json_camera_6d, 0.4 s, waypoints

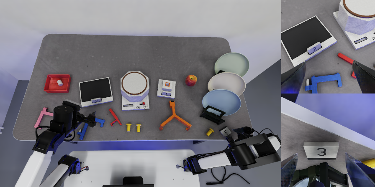R 501 227 918, -28 -5 96, -87 44 -23, 68. L -248 80 759, 22 -31 92, 94 31 -12, 68. Camera 942, 3 -41 -91
{"right": {"position": [0.501, 0.227, 0.918], "rotation": [0.411, 0.897, 0.165, -0.869, 0.440, -0.228], "gripper": 0.068}, "left": {"position": [-0.248, 0.080, 0.759], "rotation": [0.254, -0.896, -0.365, 0.942, 0.314, -0.116], "gripper": 0.068}}

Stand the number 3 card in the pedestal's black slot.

{"right": {"position": [0.498, 0.226, 0.935], "rotation": [0.407, 0.898, 0.165, -0.871, 0.436, -0.227], "gripper": 0.070}, "left": {"position": [-0.248, 0.080, 0.760], "rotation": [0.254, -0.895, -0.366, 0.942, 0.314, -0.117], "gripper": 0.069}}
